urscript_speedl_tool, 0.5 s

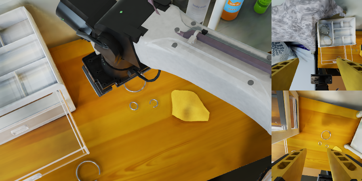R -34 614 262, -11 98 16, 85 1 53, 49. L -329 433 91, -17 88 44, 92 -2 39, 94. Camera 743, 0 94 35, 100 0 0

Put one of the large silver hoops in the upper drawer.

speedl(in_tool([-0.003, 0.062, 0.098, -0.02, -0.29, -0.11]), a=5) # right
rq_move(69) # right
speedl(in_tool([0.000, 0.000, 0.000, 0.00, 0.00, 0.00]), a=5) # left
rq_move(0) # left
